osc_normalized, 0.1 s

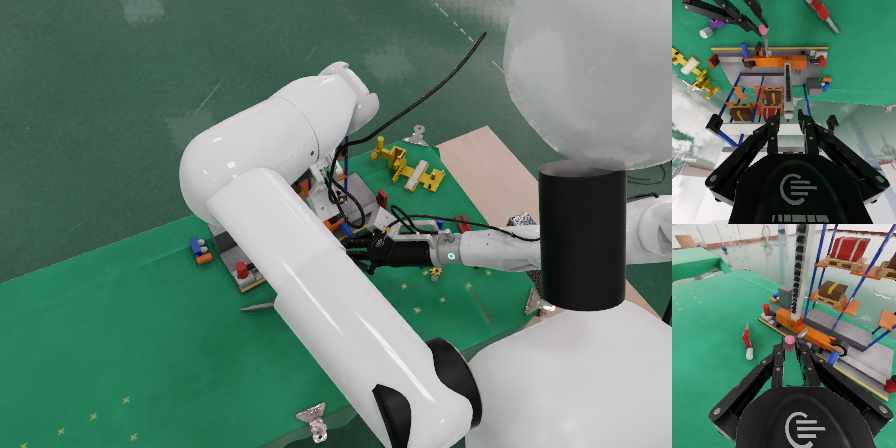R 487 64 122, 62 65 -45, 73 -68 1, 17. L 563 135 299, 45 6 -89, -13 99 0, 32. Camera -133 351 1196, 52 -24 -82, -42 -91 0

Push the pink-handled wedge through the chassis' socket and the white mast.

[-0.004, 0.036, -0.051, -0.009, 0.016, 0.006, 1.00, 0.000, 0.000, 0.000, 0.000, 0.000, 0.000, 0.34]
